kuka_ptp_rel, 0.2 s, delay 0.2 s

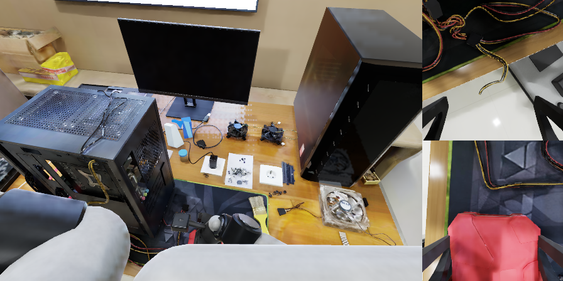R joints 11 26 -60 -123 -47 62 -55, 267 98 44, -4 45 -89, 99 -12 -11, 82. L joints 26 125 -47 -119 49 -35 1, 184 398 92, 42 -29 -86, -57 -82 0, 88. Torso joints 720. Base. Camera 64 57 689, 70 0 -72, 1 -100 0

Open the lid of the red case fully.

R: PTP_REL {A1 -3.13, A2 -2.12, A3 2.37, A4 2.93, A5 3.80, A6 1.84, A7 -6.87}
R: GRIP(40.9)
L: GRIP(90.0)
